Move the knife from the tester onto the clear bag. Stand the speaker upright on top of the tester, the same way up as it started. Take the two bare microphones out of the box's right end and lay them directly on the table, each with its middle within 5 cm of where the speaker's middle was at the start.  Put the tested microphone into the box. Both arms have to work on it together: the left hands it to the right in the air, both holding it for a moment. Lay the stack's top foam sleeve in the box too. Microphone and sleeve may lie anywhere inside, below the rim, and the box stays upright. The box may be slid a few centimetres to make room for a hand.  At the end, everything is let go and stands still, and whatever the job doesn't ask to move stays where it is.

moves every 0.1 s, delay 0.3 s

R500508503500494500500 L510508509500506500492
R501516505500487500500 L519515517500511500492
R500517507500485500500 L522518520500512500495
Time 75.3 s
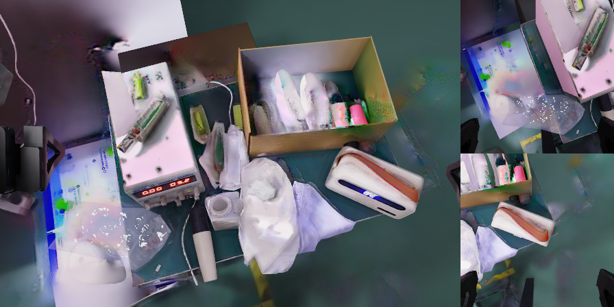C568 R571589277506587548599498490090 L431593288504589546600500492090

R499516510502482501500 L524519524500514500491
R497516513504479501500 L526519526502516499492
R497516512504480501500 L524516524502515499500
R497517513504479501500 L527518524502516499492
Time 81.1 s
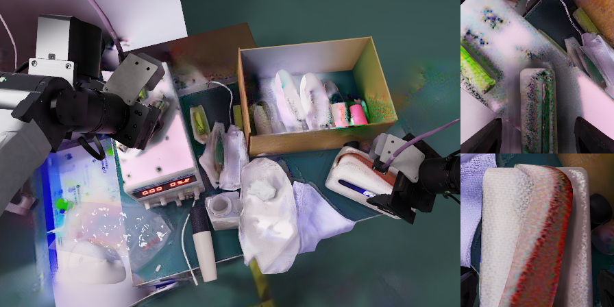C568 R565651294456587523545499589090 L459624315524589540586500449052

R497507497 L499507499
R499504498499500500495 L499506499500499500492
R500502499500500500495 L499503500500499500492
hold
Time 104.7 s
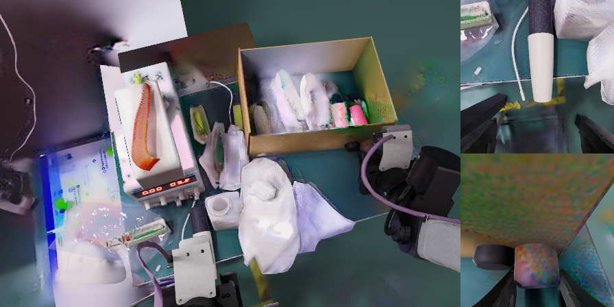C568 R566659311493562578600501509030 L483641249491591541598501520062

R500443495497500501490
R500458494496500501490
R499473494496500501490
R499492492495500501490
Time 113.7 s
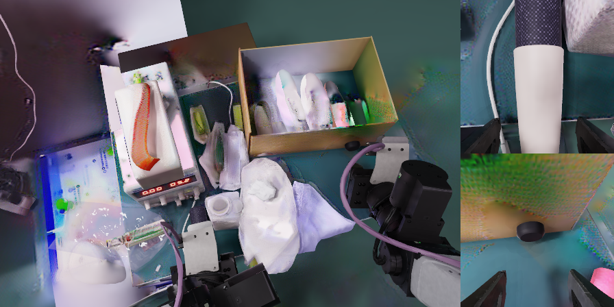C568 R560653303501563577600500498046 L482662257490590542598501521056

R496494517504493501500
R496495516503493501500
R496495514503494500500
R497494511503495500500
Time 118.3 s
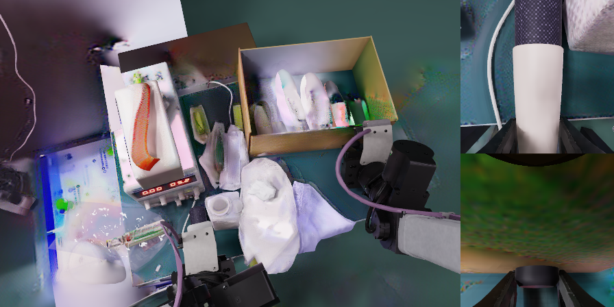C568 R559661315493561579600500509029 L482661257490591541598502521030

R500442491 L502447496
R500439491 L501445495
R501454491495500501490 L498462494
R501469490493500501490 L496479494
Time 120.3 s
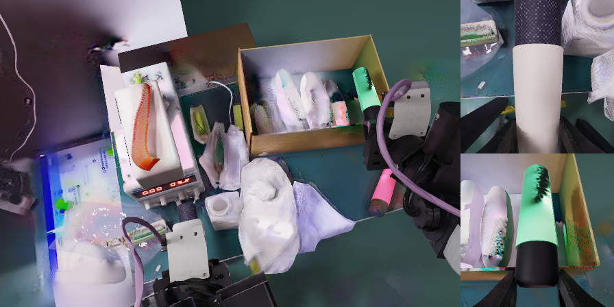C568 R559631314492561579600501509029 L481641254490591541598501522030

R501494498
R501498499
hold
hold
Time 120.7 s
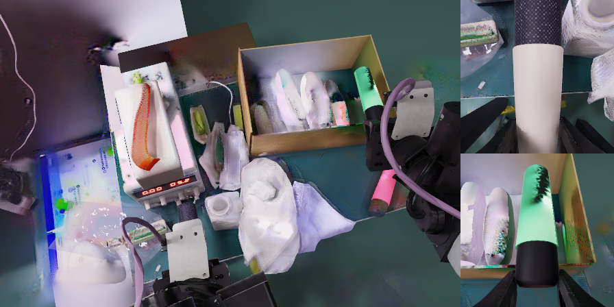C568 R559628313492561579600500509029 L481641254490591541598501522030

hold
hold
hold
R499500491501508500490
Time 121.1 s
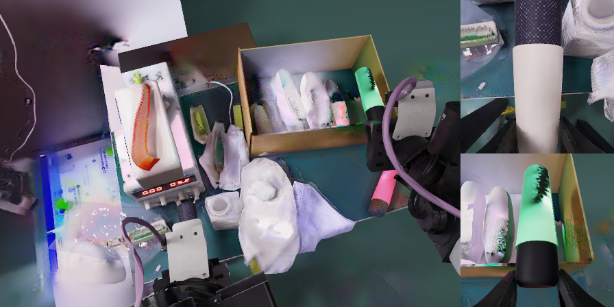C568 R559628313492561579600500509029 L481641254490591541598501522030

R497500481501515500490
R498503471500523500490
R498508467499527501490
R503513466498531501490
R508516465497533501490
R510518463496534501490
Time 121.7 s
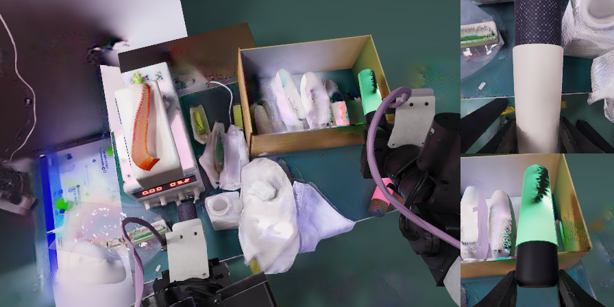C568 R556625308500559581600499500029 L481641254490591541598501522030

R512518463496535500490
R513522463497534499490
R514527464497533499490
R516536467497529498490
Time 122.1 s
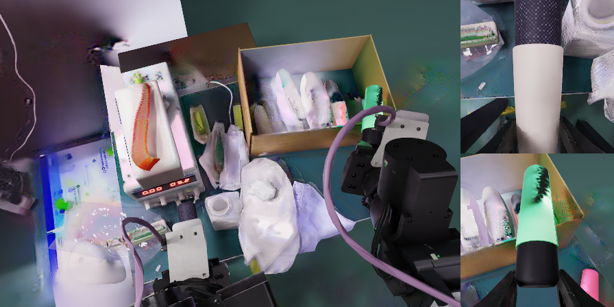C568 R553625300518559579597501477029 L481641254490591541598501522030

R516541472497526497490
R515551480497520496490
R513555486498515496490
R512551492500511496490
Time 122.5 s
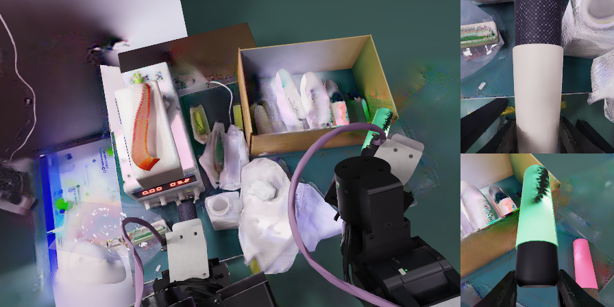C568 R551630293534560572589503455029 L481641254490591541598501522030

R509542498503508497490
R507532502505506498490
R506526502505505498490
R507522500504505497490
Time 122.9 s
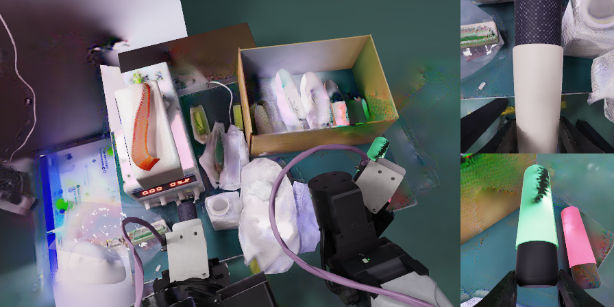C568 R553646289543564564584498446029 L481641254490591541598501522030

R507520498503504497490
R508518495502504497490
R509517493501505496490
R509514492500504496490
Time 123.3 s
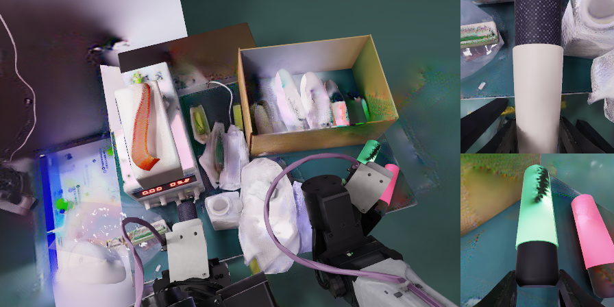C568 R553654291543563565584501445029 L481641254490591541598501522030

R509515491500504496490
R510515490500504496490
R510518488499504495490
R510516488498504495490
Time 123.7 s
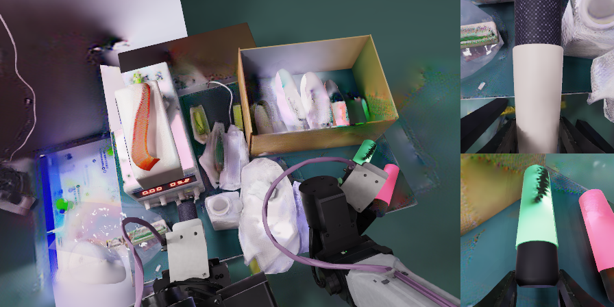C568 R552657293542561567584502445029 L481641254490591541598501522030

R510512488498504495490
R510509488498504495490
R510509487498504495490
R511509487498504495490
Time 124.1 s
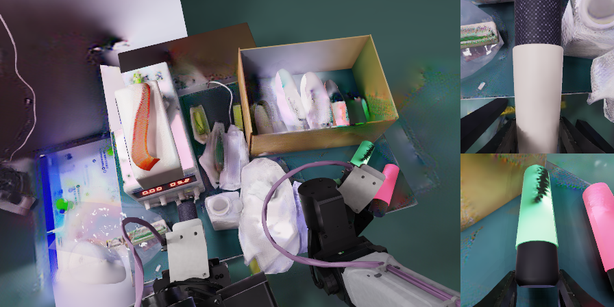C568 R552659293542561567584503445029 L481641254490591541598501522030

R511509487498505495490
R510508488498504496490
R507505493499503497490
R503502496
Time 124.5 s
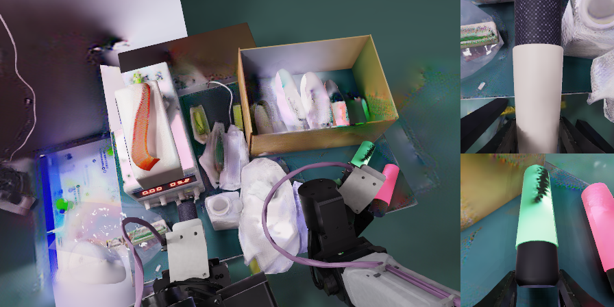C568 R553660292543561567583502444029 L481641254490591541598501522030

hold
hold
hold
hold
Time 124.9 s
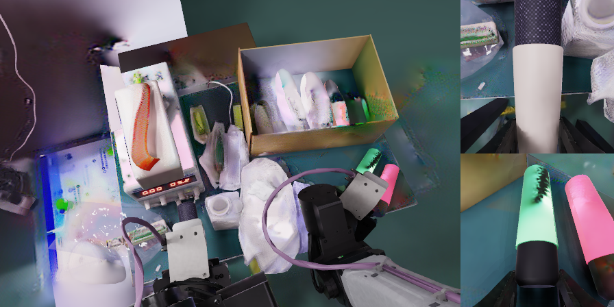C568 R555661290547560564581499442029 L481641254490591541598501522030

hold
R500502500
R500503500
R500503500499500500525
R500502500499500500525
R500500501500500500523
hold
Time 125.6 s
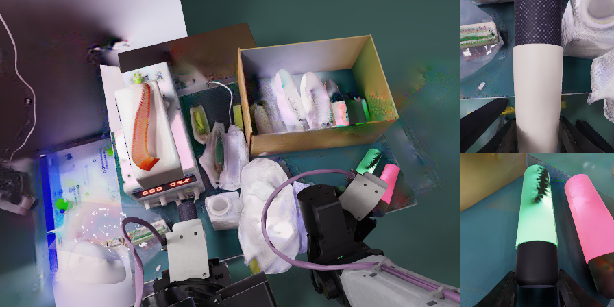C568 R555662290548560564581499441030 L481641254490591541598501522030

hold
hold
hold
hold
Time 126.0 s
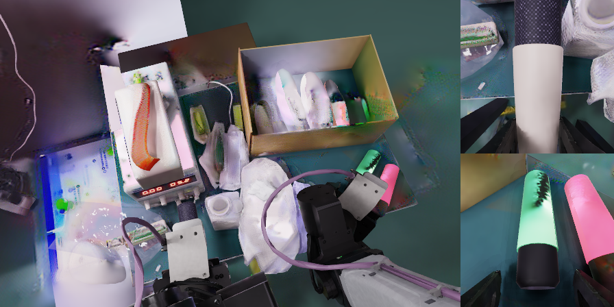C568 R555662290548560565581499441054 L481641254490591541598501522030

hold
R497498497
R495495494
R492486489
R491477486
R493464488501500501500
R497459490499500501500
R500460493497500501500
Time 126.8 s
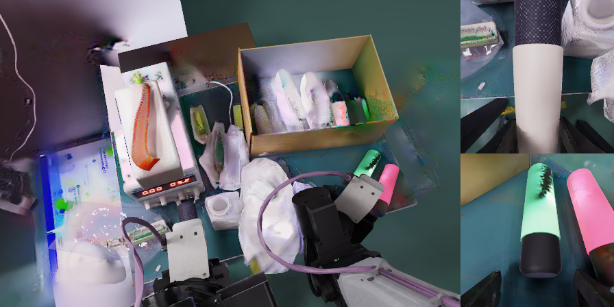C568 R553660288547560565582498443054 L481641254490591541598501522030

R494462492494496505500
R489466489490491508500
R483469486488486513500
R478470486486483516500
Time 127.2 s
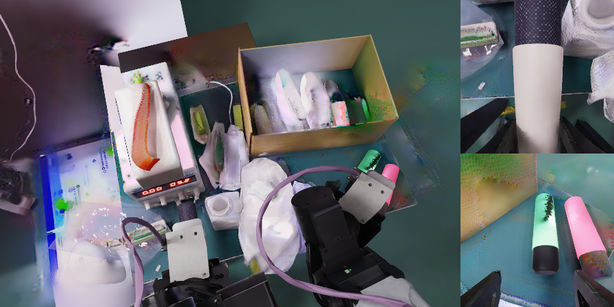C568 R551647287544559567582503443054 L481640254490591541598501522030

R477473485485481517505
R474474485484480517505
R472473484485479517500
R471471483486478518500
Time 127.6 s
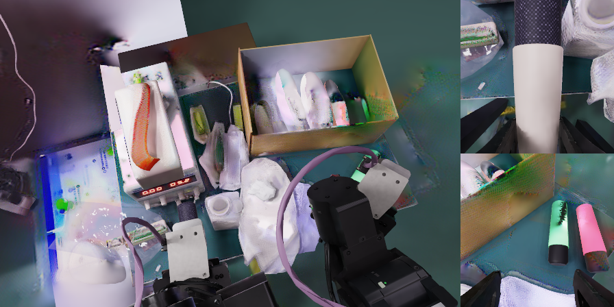C568 R546634286529567568586512451055 L481640254490591541598501522030

R471469483487478519500 L506485499501501492490
R470468482487477520500 L512469499502503485490
R469467482488477520505 L519457500503505478490
R468467482488477520505 L524453500503507475490
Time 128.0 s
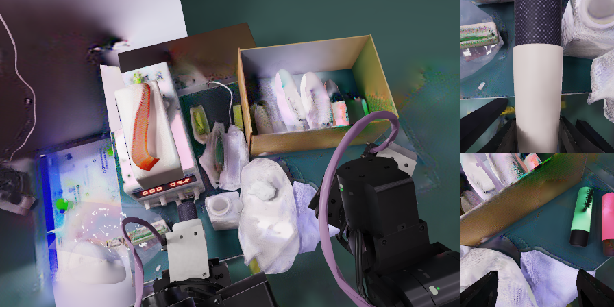C568 R540625284507578563590522463058 L481640254490591541598501522030

R467471483488477520500 L528461503502507476490
R466472483488476521500 L533468506501508476490
R466475484488476521500 L539472514501508475490
R467475485489477522500 L544472518502508473490
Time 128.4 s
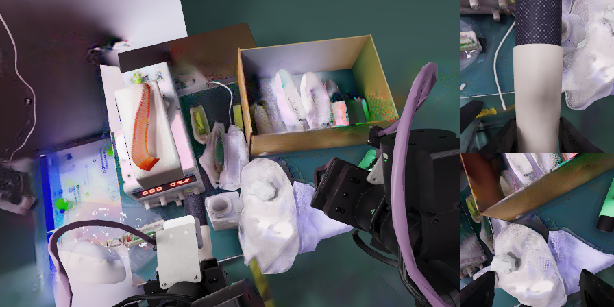C568 R534614283483582555590536475063 L485628254511588546596479517030

R473481486493482517500 L538476514503507478490
R474485487494483517500 L536476515504508477490
R475487489495484516500 L533478517504508478490
R476487494496485516500 L530480519504507478490
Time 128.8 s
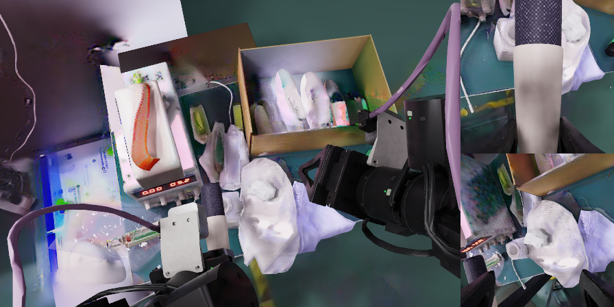C568 R526608282460582541586549485063 L492622258530584546591461513030

R482487495498488513500 L524485513503507483490
R483487494499489512500 L521487511503507485490
R485487495499490511500 L519488511503507486490
R485488497499491511500 L517489512503506486490
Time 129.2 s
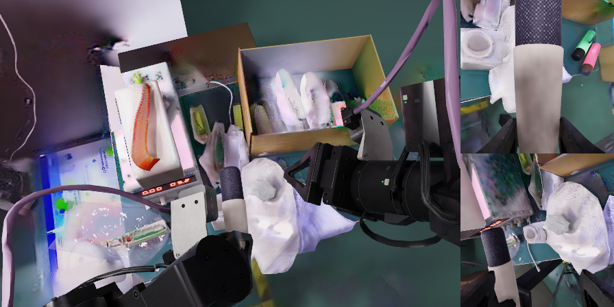C568 R521607281447579530581558491063 L499618263544577546584446509030

R486489497499492510500 L516489511503506487490
R488488497500492510500 L516488511503506487490
R488487497500492510500 L515488511504506487490
R488487497500492510500 L515489511504506488490
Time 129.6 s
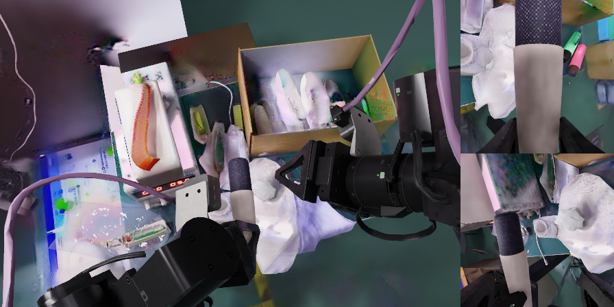C568 R518607281440576524577563493063 L501617266552573545579439507030

R489488497500493509500 L514490509504505489490
R492488496501494508500 L514489506503505491490
R493487496502495507500 L512490504503504492490
R494487496502496506500 L511492503503504494490
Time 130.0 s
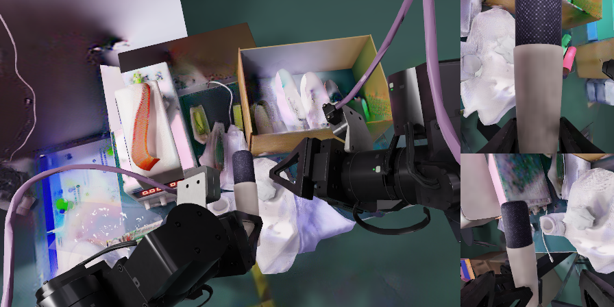C568 R516608281436574519575566495063 L502617268557569545575434506030

R495488496502497506500 L509493504503504494490
R495488497502497505500 L509493503502503495490
R496489497502497505500 L507494503502503495490
R497491498502498503500 L506495502502502497490
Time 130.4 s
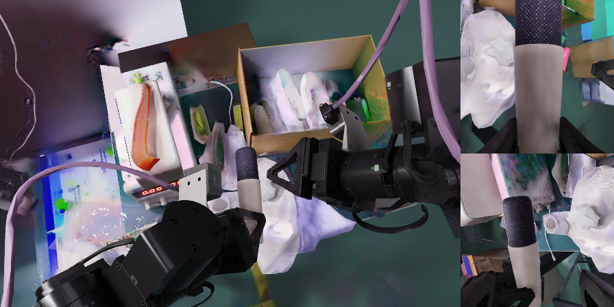C568 R515607281434573518573568496063 L503616269560566545573432504030

R499495498 L504497502
R500497498 L502499501
R500498499
R501498499
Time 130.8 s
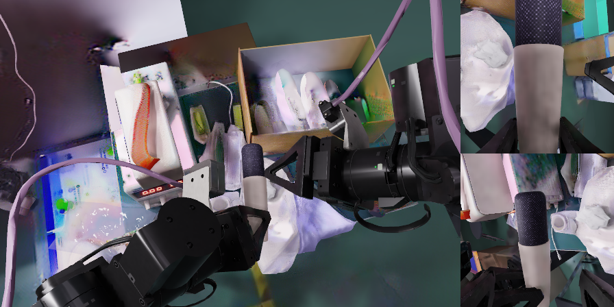C568 R514605281430570517571571499063 L505614270563563545570429501030

hold
hold
hold
hold
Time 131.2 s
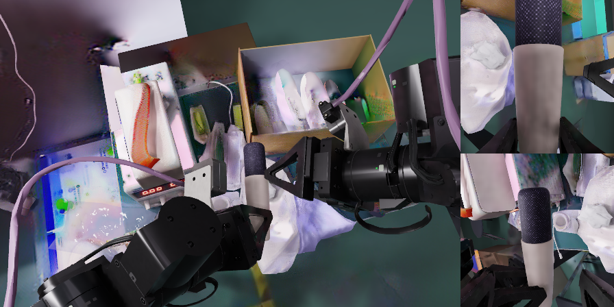C568 R514605280430569517570571499063 L506614270564563545570428501030

hold
R491509503500494500500
R484516504500489500500
R480521506499486500500
R479522505499489500500
R481517504500493500500
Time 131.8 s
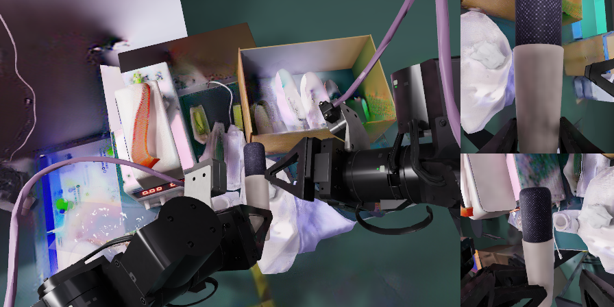C568 R513605280430569517570571501063 L506614270564563545570428501030

R483512503501496501500
R486514502
R490516502
R491518500497500500500
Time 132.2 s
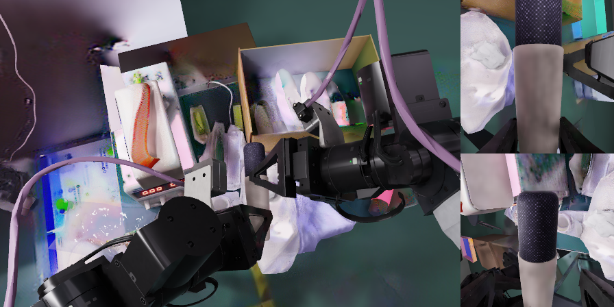C568 R508609282429570510570571508063 L506614270564563545570428501030

R491519500496500500500
R490520499496500499500
R492518500496501499500
R493518500495501499487
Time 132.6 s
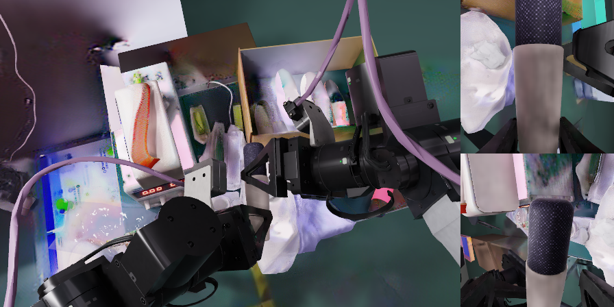C568 R506610283428569511569571511063 L506614270564563545570428501030

R495518500495501499487
R496517500495501498482
R496515498496501499489
R495513497496500500494
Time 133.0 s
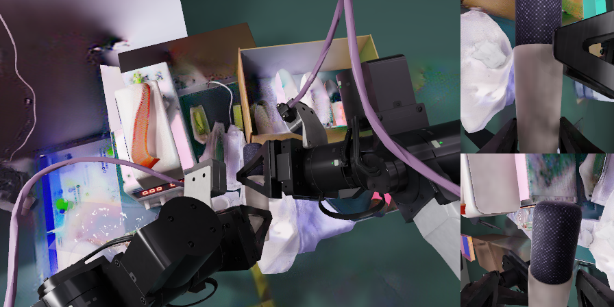C568 R504611283428568511569571512054 L505615270563563545570429501030

R494511497496500501500
R494510497496499501500
R495509497496499501500 L501498500
R496507498497500501460 L501498500
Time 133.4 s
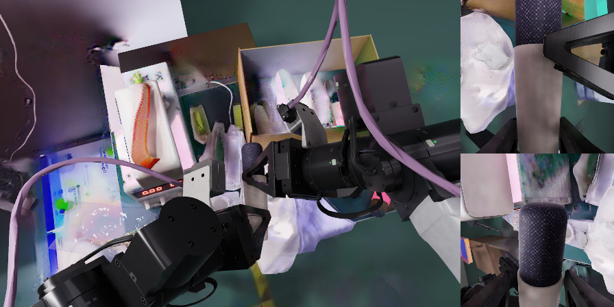C568 R505613283429570511571570510040 L505615270563564545571429501030

R498504498498500500460 L501498500
R498500498499500501467 L502497500
R499499499499500500467 L502496501
R499499499499500500467 L502496501
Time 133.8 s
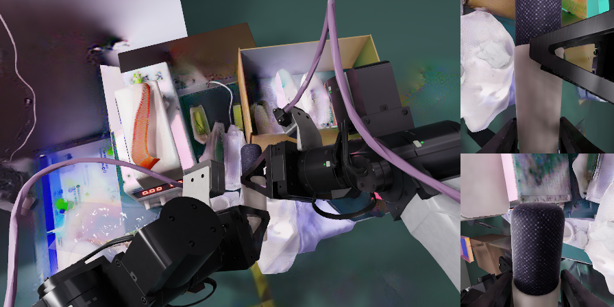C568 R504615283429570509570570509034 L505615270562564545571430502030

L502496501
L502496501
L502496501
L502496501
L503496501
L502496501
L502497501
L502497501
L503497500
L502497501
L502497501
L502497501
L502497501
L501497501
L501498501
L501497501
L501497501
L501498501
L501498501
L501498501
L501498501
L501498501
L501498501
L501498501
L501498501500500499527
L501498501500500499527
L501498501500500499523
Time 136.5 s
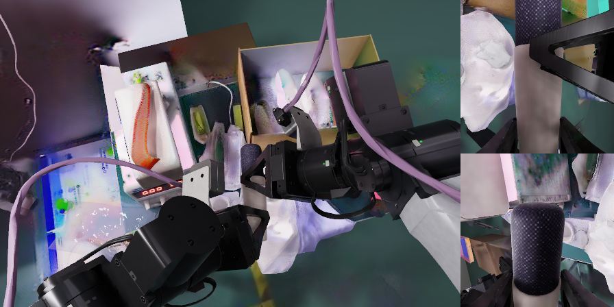C568 R504615283429570509571570508034 L505615270562564545571429502030

R503501502 L495507498498499503500
R503501502 L495507498498499503500
R502501502 L495507498498499503500
R502501502 L490500488498499503500
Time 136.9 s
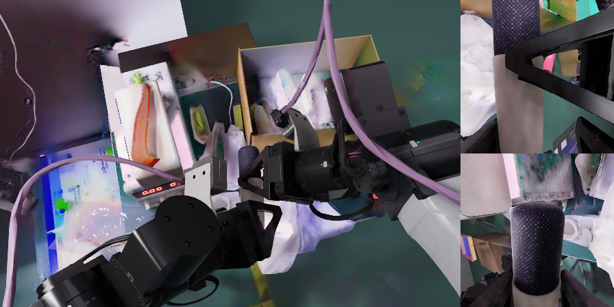C568 R503615282429570508570571507034 L506613271565561546568427500056

R502501502 L484493479498499503500
R503502502 L478487469498499505500
R506504506504501497490 L474485463497499506500
R507505509505502495490 L475488466497499507500
R516504519505501496490 L472502475495497513500
R524501527504501496490 L467524484494494522500
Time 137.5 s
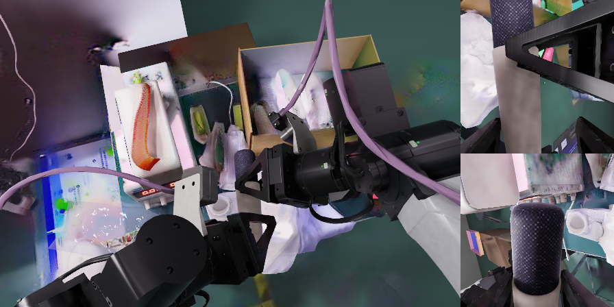C568 R501614280426567505567574506034 L504608265566558547567426497056

R531498535503501497490 L465535487493493527500
R532496537505500493490 L462536488495493530500
R530497534506499489490 L459534490497492533500
R523498524504499489490 L461532493497492531500
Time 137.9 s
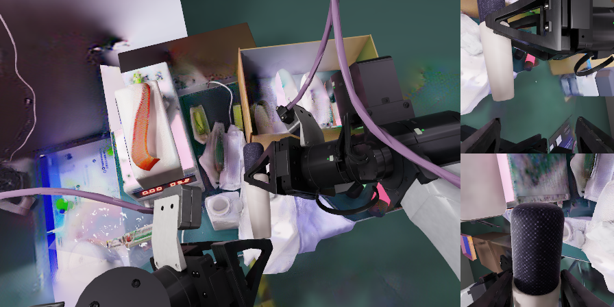C568 R506616286429570508570571507034 L501598258568555548566425493056

R524501524505500485490 L458533495498492533500
R527504527505501482490 L454534495499492536500
R523503523504502484490 L458531495499493532500
R526504526505503482490 L456530495500493534500
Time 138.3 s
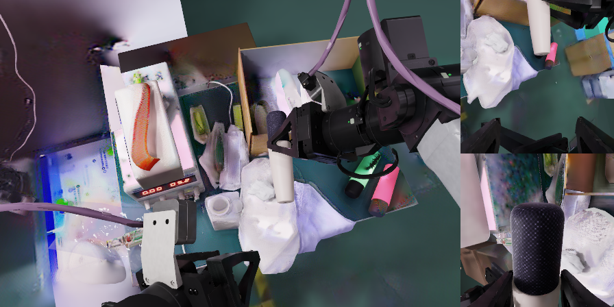C568 R515615297436576513577563510034 L497600256558564551577436493056

R529505528506503480490 L453529495501492535500
R525503525505503483490 L456526496500493532500
R527504528506503482490 L453524496501493533500
R531505530506503480490 L450522496503492535500
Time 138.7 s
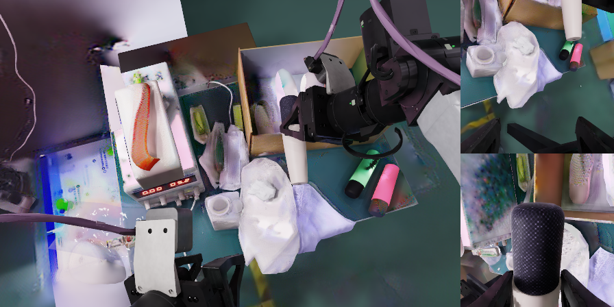C568 R521617305449584518586549513034 L492604255544571555587451494056

R526503526506503483490 L454520496502493532500
R529503530506503481490 L452520496503493534500
R531503532507504479490 L448517497504492536500
R526501529507503483490 L452514497504493533500
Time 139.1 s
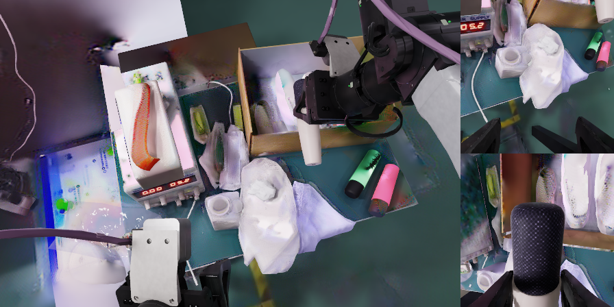C568 R527618314465591524594533514034 L487607254529576558594467495056

R528503529507503481490 L457510499503494527500
R530502533508504479490 L461506501502495522500
R525499531508503483490 L466505501502496519500
R527500533509503481490 L468505500501496518500
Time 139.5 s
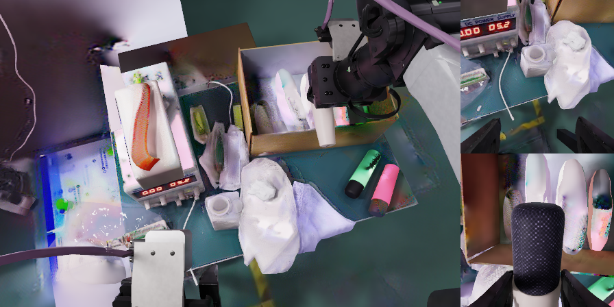C568 R534620321481594529598515513034 L482610253514578561599484497056

R530500535509504479490 L469505500501497517500
R525498532509503483490 L471505499500497516500
R528501535509504482490 L475505498499498514500
R531503535508504480490 L479505497498499513500
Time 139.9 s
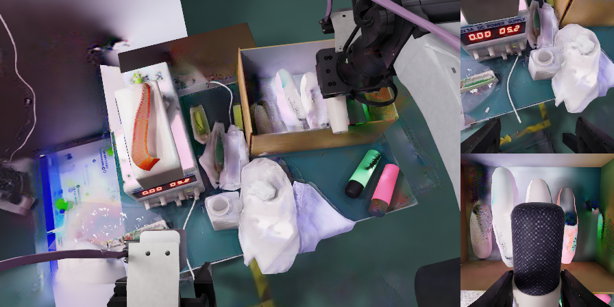C568 R541622329498594534599498512034 L480610254510577563599488499056

R534510537507504480490 L483504496498500510500
R535517535505505481490 L487503496498500507500
R533526524501505486490 L490502497499500505500
R532530517498506490490 L494501498499500503500
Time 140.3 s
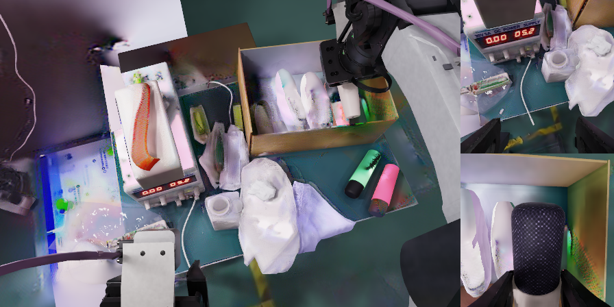C568 R547624338514591539598480510034 L477611254503577564600496501056

R528525512498505493490 L497500499
R523527510499505495490
R519529509499504496490
R517533508500503497490
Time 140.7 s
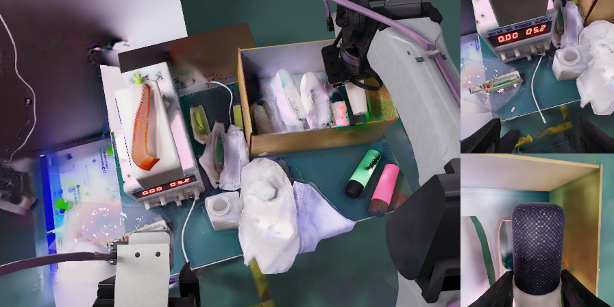C568 R555635343526590535595469509034 L474612253498578563600501502056

R517541505498503497490
R518542503498503497490
R518537505500503498490
R522523506501502498490
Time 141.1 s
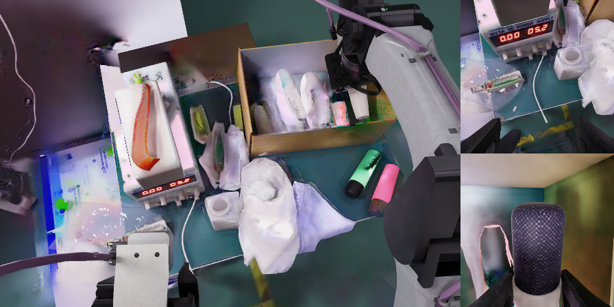C568 R558644345528590533594468508034 L473612253498578563600502502056

R526511509502502498490
R522504509502502498490
R517502507
R515502506502502498490
